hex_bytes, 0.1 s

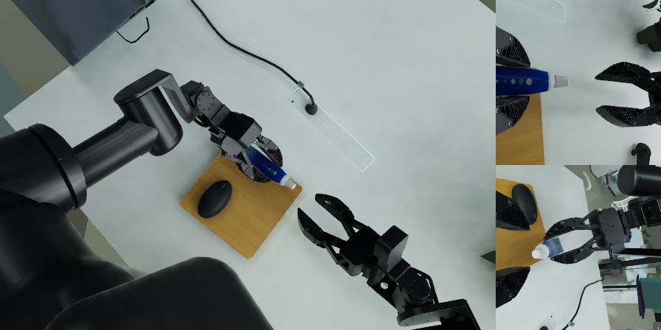R 130 783 118, -62 36 69, 77 16 61, 45. L 49 818 207, 60 70 -39, -63 11 -77, 35. Camera 957, 0 97 26, 100 0 0

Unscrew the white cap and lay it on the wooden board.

7F87FC80480080080094E82280981D7EE825829FFF
